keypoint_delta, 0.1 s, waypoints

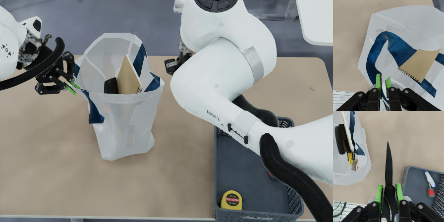R 60 694 579, -5 93 36, 98 -2 19, 21. L -254 817 633, 43 90 9, 65 -38 66, 7. Camera 1045, 0 83 56, 100 0 0

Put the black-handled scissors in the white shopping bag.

R469484518523502501483503492 L500500500495502495505497505
